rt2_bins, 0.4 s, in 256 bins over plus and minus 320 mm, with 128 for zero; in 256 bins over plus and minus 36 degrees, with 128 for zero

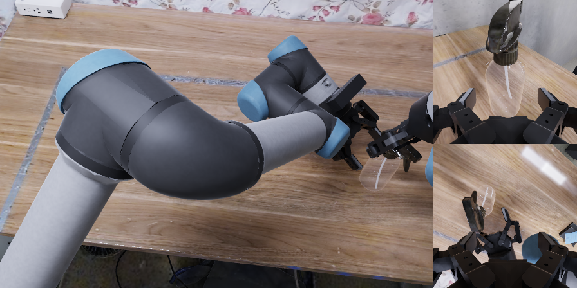R 455 -258 241, 26 18 -95, -54 84 1, 85. L 528 -270 87, -53 -70 -47, -80 60 1, 85. Camera 13 8 877, 54 5 -84, 10 -99 0

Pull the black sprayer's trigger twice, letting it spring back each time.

0 128 128 128 128 128 128 1 129 129 131 128 128 128 1
